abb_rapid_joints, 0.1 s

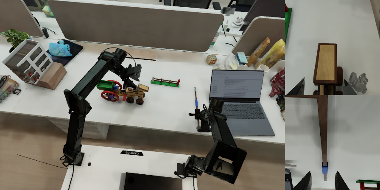R joints -18 77 41 -24 -9 162, 316 -379 52, 50 -1 -86, -4 100 -3, 29. L joints -23 127 130 -75 42 65, 403 18 185, -5 -70 -71, -100 8 0, 45. Camera -101 -41 888, 52 3 -85, 9 -100 2
T_ROB_R: MoveAbsJ [-17.9,76.5,41.3,-23.6,-8.9,162.0], vmax, fine, tool0;
T_ROB_R: g_MoveTo 29.2;
T_ROB_L: MoveAbsJ [-22.7,127.2,130.4,-74.6,41.5,65.0], vmax, fine, tool0;
T_ROB_L: g_MoveTo 45.3;

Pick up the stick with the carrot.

T_ROB_R: MoveAbsJ [-18.6,76.8,41.4,-25.0,-8.9,165.2], vmax, fine, tool0;
T_ROB_R: g_MoveTo 29.5;
T_ROB_L: g_MoveTo 45.8;
